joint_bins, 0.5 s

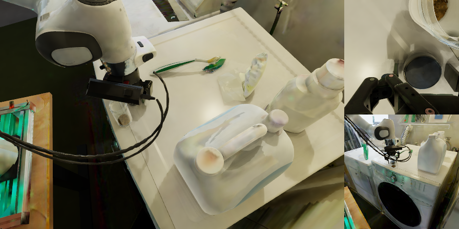R joints 2 4 -2 -126 2 133 -62, 545 5 8, 0 0 -100, -88 48 0, 68. Camera 578 -350 542, 12 44 -89, 96 -27 0

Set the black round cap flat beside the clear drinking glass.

128 127 128 128 128 128 128 197
